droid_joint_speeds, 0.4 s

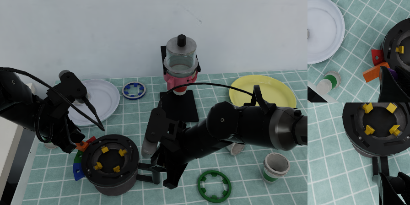R joints 40 116 -73 42 29 -69, 303 71 86, 11 60 -79, 98 -19 0, 18. L joints -1 97 -57 -26 41 68, 353 243 125, 28 -33 -90, -79 -62 -2, 13. Camera 17 49 586, 68 4 -73, 1 -100 -4

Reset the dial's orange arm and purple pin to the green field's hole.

[0.01, 0.00, 0.00, 0.00, 0.00, 0.01, 0.96, 0.00, 0.00, 0.00, 0.00, 0.00, 0.00, 0.97]
